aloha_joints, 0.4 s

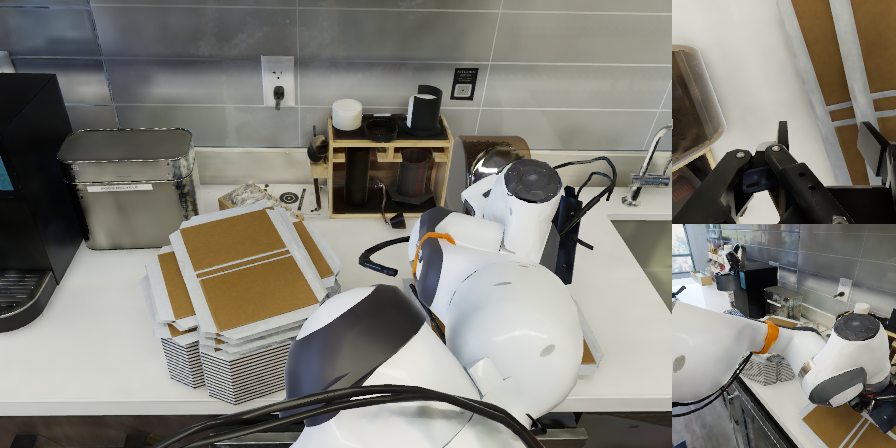R joints -79 54 52 -86 -42 149 -94, 660 -492 96, 50 -13 -85, -82 24 -52, 55. Camera -106 -212 777, 79 1 -62, 3 -100 2
[-1.373, 0.941, 0.904, -1.498, -0.740, 2.604, -1.642, 0.62]

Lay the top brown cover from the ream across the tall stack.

[-1.962, 0.978, 1.173, -1.993, -0.730, 2.800, -2.071, 0.62]
